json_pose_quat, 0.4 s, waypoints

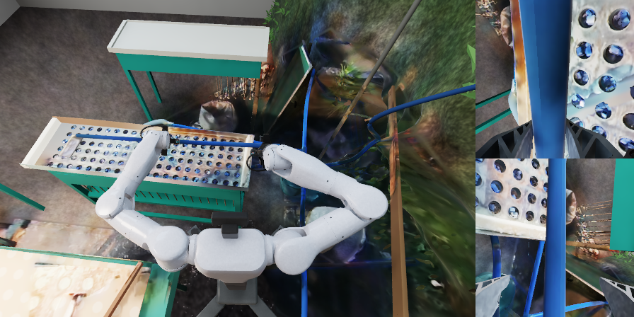R 455 -119 329, 68 19 -71, 72 0 70, 67. L 577 353 207, 56 10 -82, -83 5 -56, 22. Camera -173 -39 1279, 52 2 -86, 1 -100 -2
{"right": {"position": [0.455, -0.119, 0.329], "rotation": [0.201, 0.628, 0.677, 0.327], "gripper": 0.067}, "left": {"position": [0.577, 0.353, 0.207], "rotation": [0.249, -0.668, 0.681, -0.167], "gripper": 0.022}}

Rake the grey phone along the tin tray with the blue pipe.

{"right": {"position": [0.474, -0.118, 0.310], "rotation": [0.204, 0.629, 0.677, 0.324], "gripper": 0.044}, "left": {"position": [0.577, 0.354, 0.207], "rotation": [0.247, -0.667, 0.683, -0.167], "gripper": 0.000}}
